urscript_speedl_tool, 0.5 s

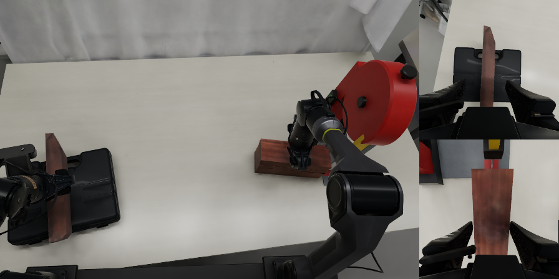R 331 767 353, 17 99 -2, -6 -1 -100, 78. L -315 700 212, -11 92 37, 96 1 27, 84. Camera 869, 9 89 44, 99 -10 0

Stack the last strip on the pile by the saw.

speedl(in_tool([0.005, -0.001, 0.000, 0.00, 0.01, -0.01]), a=5) # right
rq_move(1) # right
speedl(in_tool([0.000, 0.000, 0.000, 0.00, 0.00, 0.00]), a=5) # left
rq_move(37) # left
